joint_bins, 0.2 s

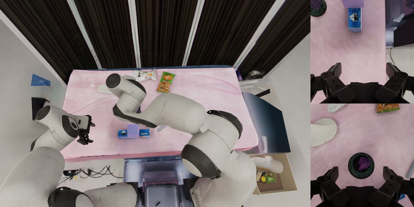R joints 34 23 10 -102 -23 128 37, 530 162 215, 24 -11 -97, -44 -90 0, 85. L joints 6 -18 24 -154 -7 130 80, 335 392 184, 0 -26 -97, -100 2 0, 85. Camera 60 45 1087, 44 -3 -90, -6 -100 0

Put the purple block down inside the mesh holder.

128 128 128 129 128 127 128 255 128 128 128 128 128 128 128 255
